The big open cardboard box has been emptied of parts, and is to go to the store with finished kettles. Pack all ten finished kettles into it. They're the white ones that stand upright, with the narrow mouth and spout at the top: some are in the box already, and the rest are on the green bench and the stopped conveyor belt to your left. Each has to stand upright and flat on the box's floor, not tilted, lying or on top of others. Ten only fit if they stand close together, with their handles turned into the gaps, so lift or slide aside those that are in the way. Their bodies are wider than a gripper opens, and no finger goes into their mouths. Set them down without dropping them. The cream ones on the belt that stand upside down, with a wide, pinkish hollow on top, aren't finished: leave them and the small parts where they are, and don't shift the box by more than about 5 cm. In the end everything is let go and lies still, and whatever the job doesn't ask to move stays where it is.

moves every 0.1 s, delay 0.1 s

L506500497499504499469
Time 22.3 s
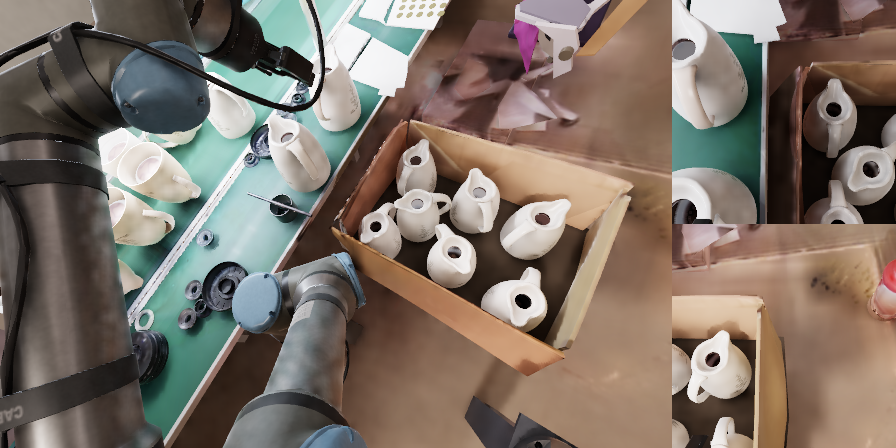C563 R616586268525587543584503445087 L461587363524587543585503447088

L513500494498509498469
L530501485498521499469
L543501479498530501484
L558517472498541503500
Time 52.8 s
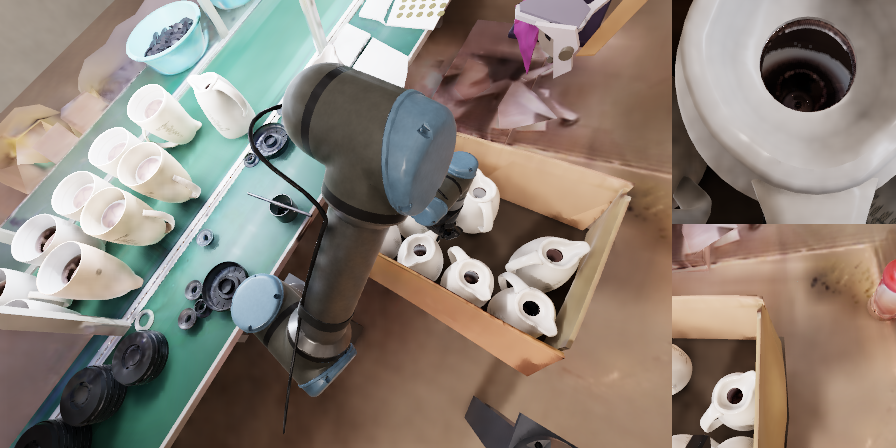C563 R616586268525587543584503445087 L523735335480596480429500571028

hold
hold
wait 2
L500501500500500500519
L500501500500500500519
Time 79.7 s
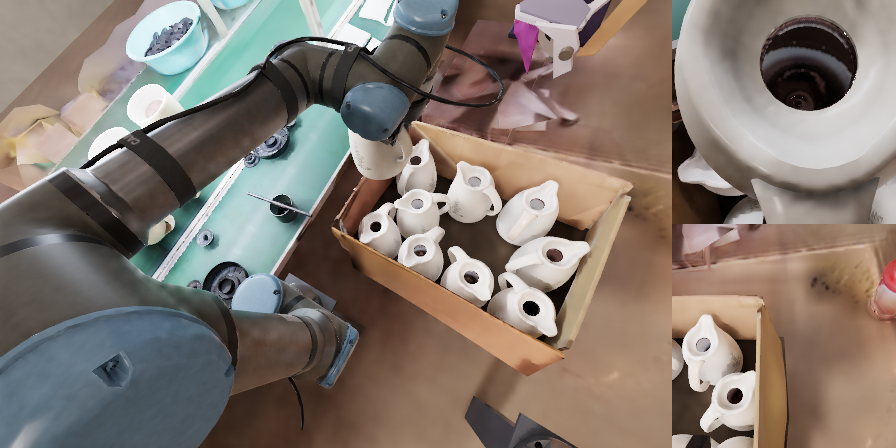C563 R616586268525587543584503445087 L505638360483596521579500562027

L568501458500507500490
L567517458500507500490
L567531458500507500490
L568557457500507500490
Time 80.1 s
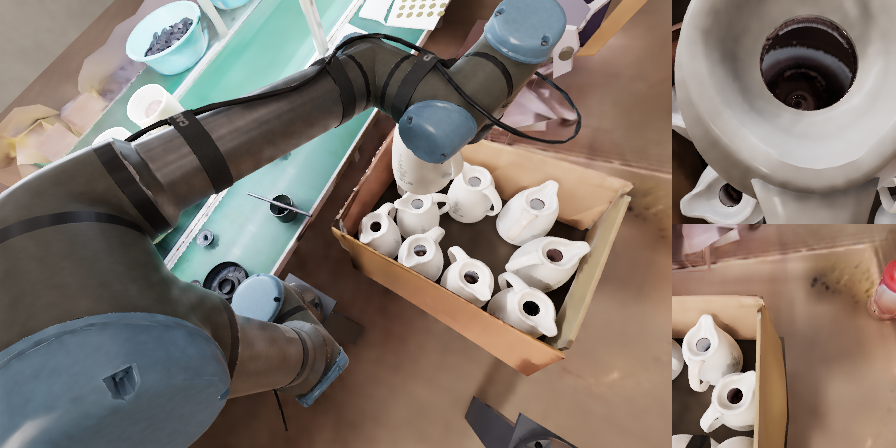C563 R616586268525587543584503445087 L529642344485596523584500555027

L568569458500507500490
L565575459500507500490
L563569460500506500490
L548548470501505500490
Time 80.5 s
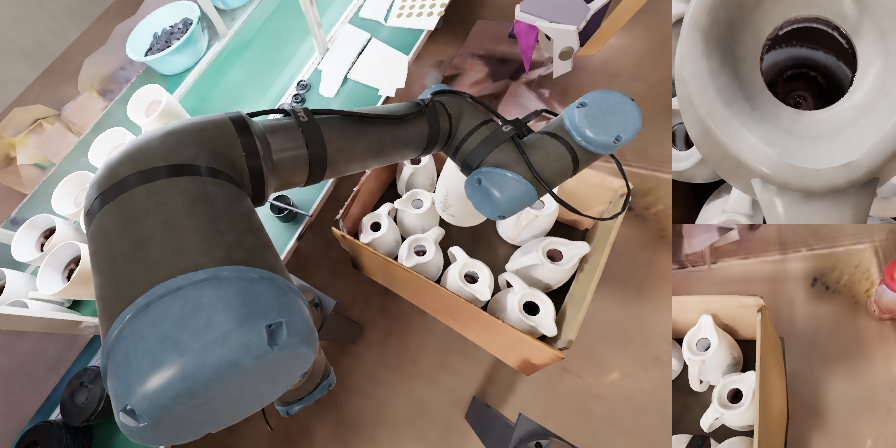C563 R616586268525587543584503445087 L553666328487596524588501547027

L533533479500503500490
L514513492
L507505497
hold
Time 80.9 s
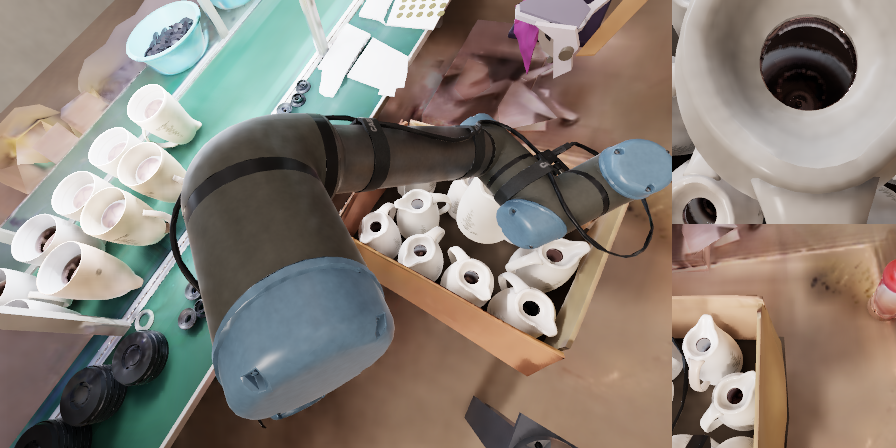C563 R616586268525587543584503445087 L564678321487596524590501544027

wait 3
L500505500
L500510500
L499525500
L499536500
L499550500
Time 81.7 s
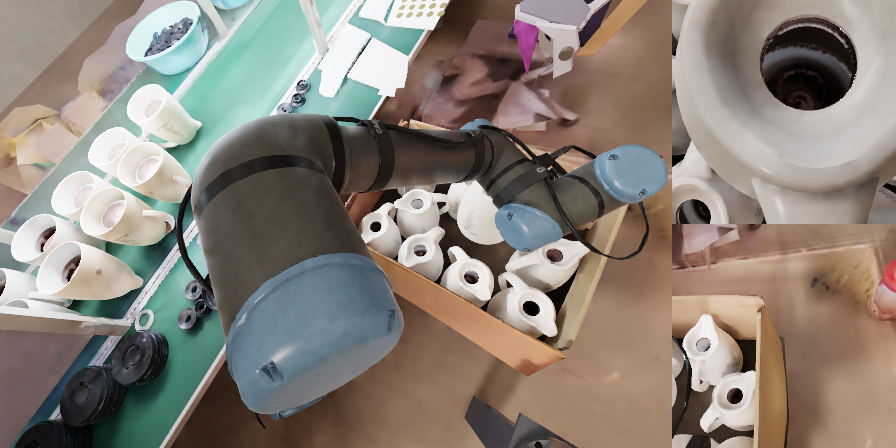C563 R616586268525587543584503445087 L565682321488596525590500544027

L499556500
L498561500
L498562500
L499561500
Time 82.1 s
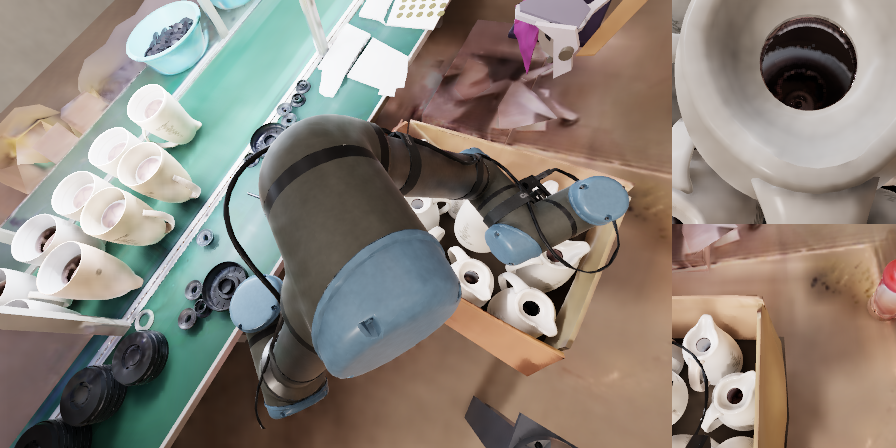C563 R616586268525587543584503445087 L565702321488596525590500544027

L498561499
L498556499
L498551499
L499541500
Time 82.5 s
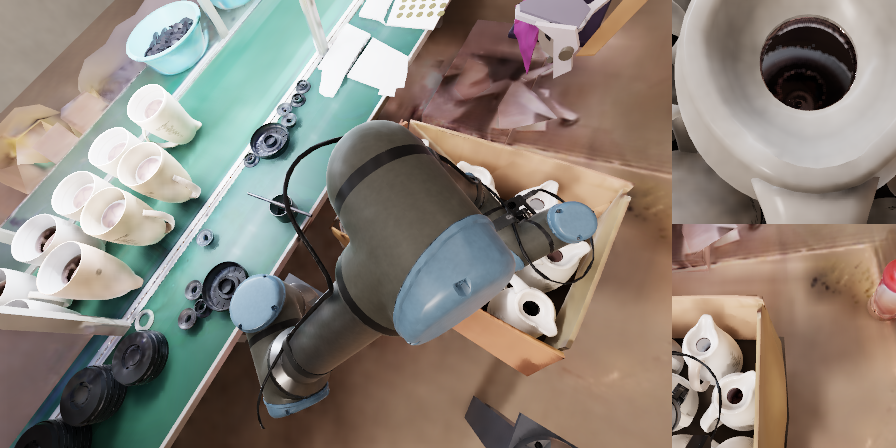C563 R616586268525587543584503445087 L565724321488596525590500544027

L500533500
L500522500
L500515500
L500506500
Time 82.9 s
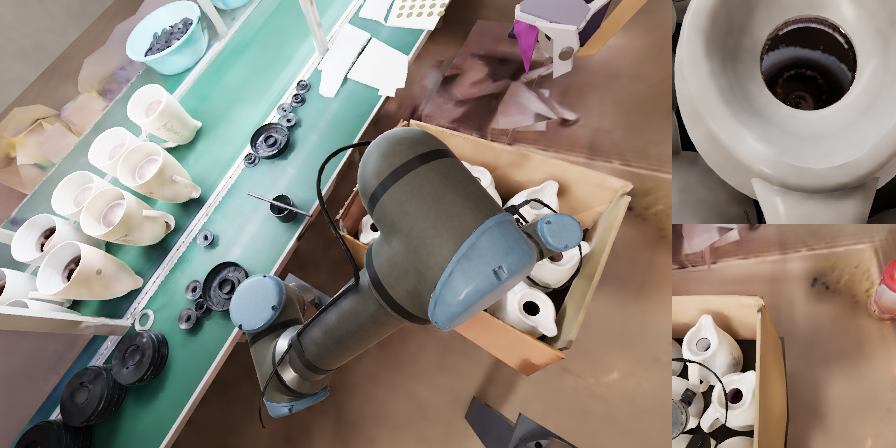C563 R616586268525587543584503445087 L565734321488596524590500544027

L499503500
hold
hold
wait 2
L499502500501500500519
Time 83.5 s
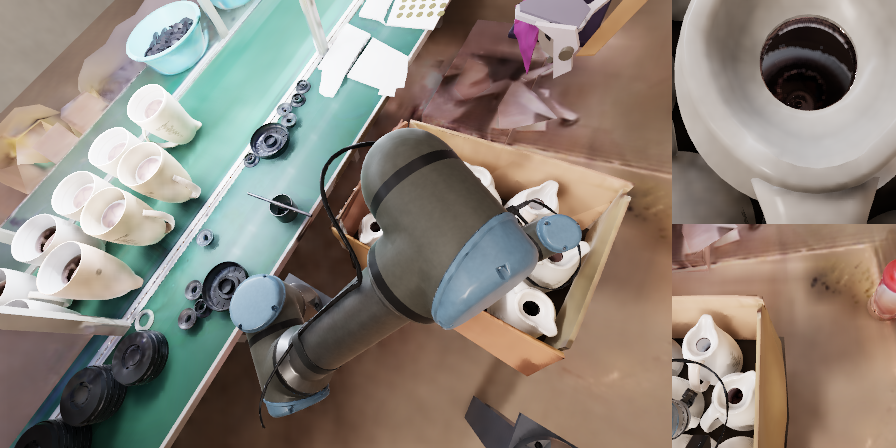C563 R616586268525587543584503445087 L565735321488596525590500544027

L500503500501500500519
L500503499501500500519
L500502499500500500514
L500490499
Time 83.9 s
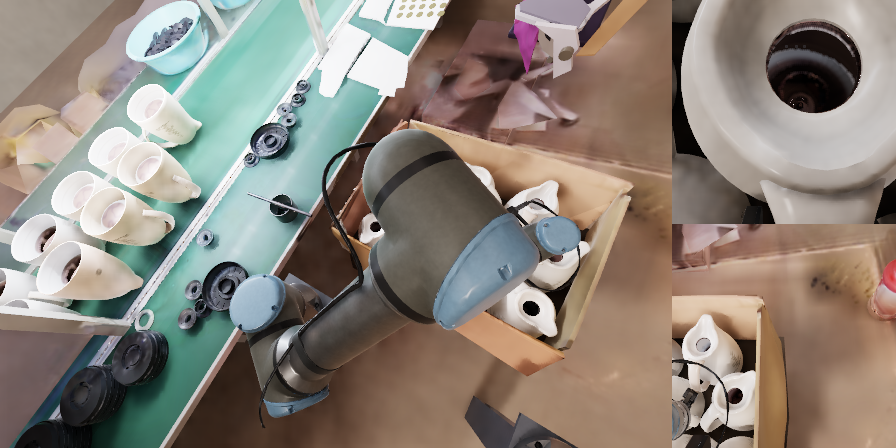C563 R616586268525587543584503445087 L565736321488596526590500544046

L499480499
L499454499499500501510
L500437499499500501510
L500421499500500500510
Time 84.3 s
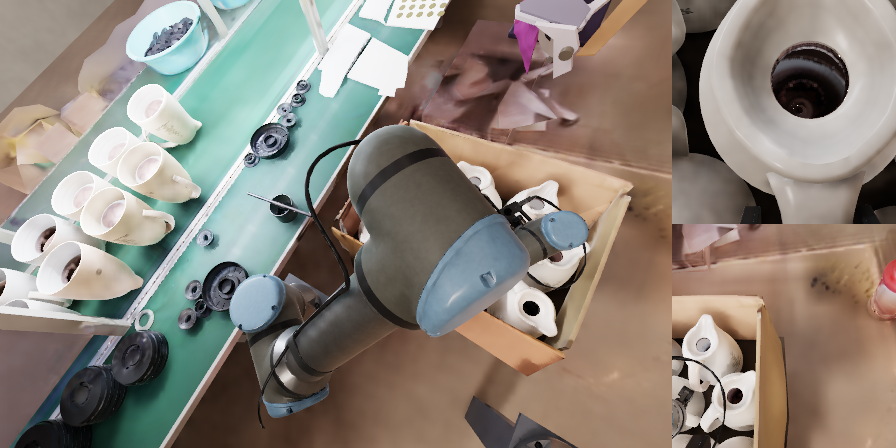C563 R616586268525587543584503445087 L564726321487596525590500544051

L500419499
L500417499
L500417499
L501419499
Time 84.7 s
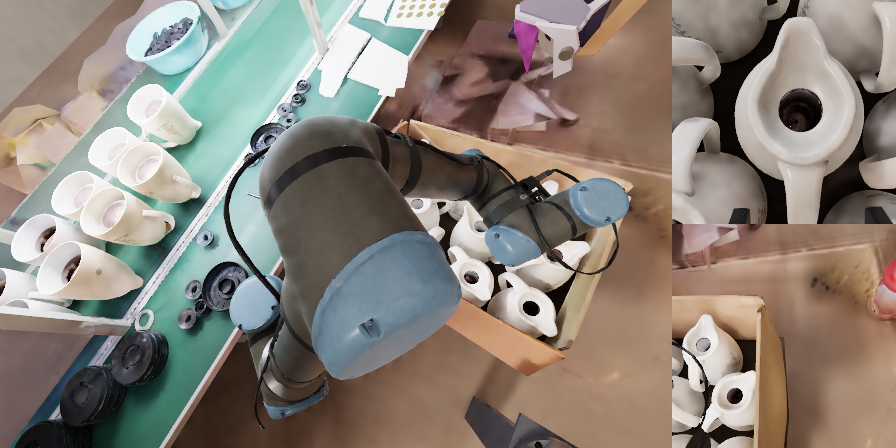C563 R616586268525587543584503445087 L564696321487596526590500544057

L501422499
L501441500
L500459500
L500483499
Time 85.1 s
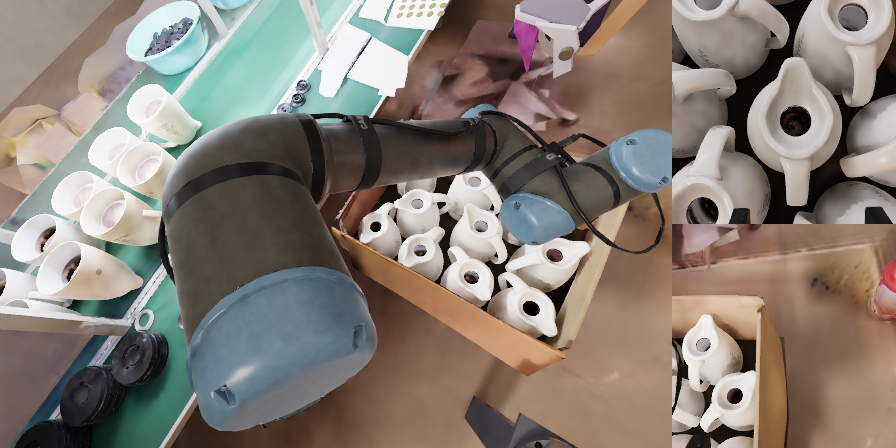C563 R616586268525587543584503445087 L564671321487596526590500544057

L500492499
hold
hold
hold
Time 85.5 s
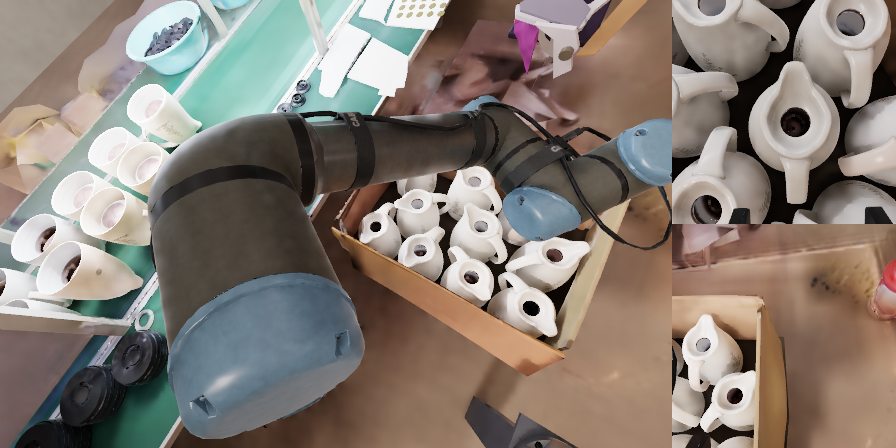C563 R616586268525587543584503445087 L564667321488596526590500544057

hold
hold
hold
hold
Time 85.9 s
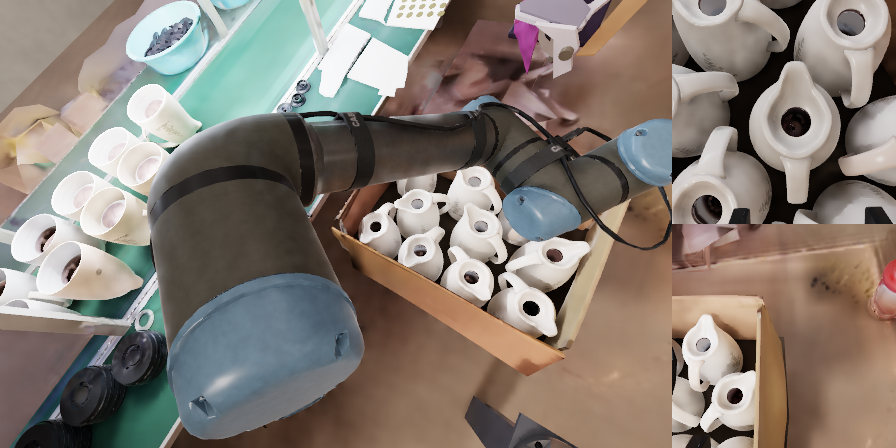C563 R616586268525587543584503445087 L564667321487596526590500544057

hold
hold
hold
hold
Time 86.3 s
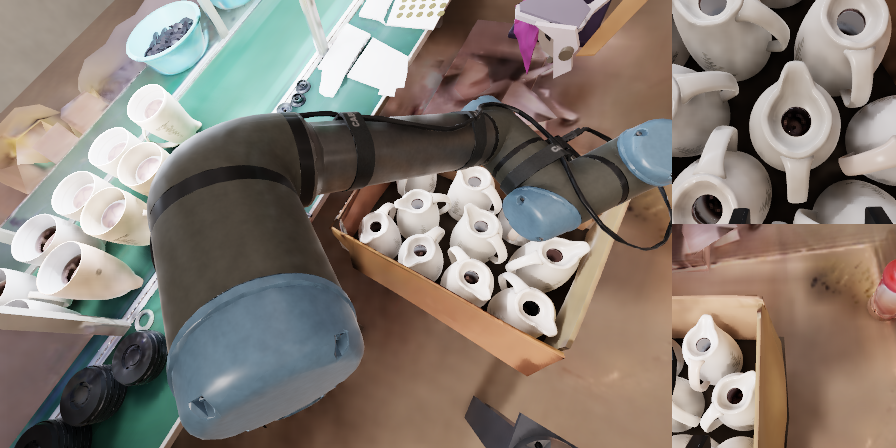C563 R616586268525587543584503445087 L564667321487596526590500544057

hold
hold
hold
hold
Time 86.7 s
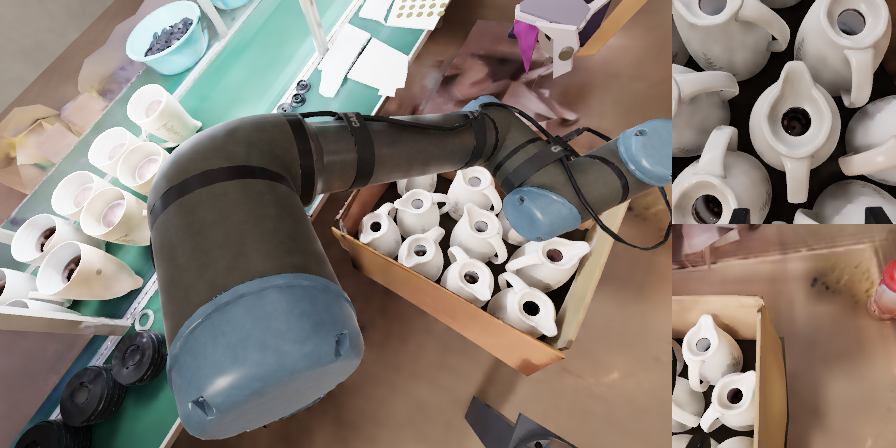C563 R616586268525587543584503445087 L564667321487596526590500544057

done
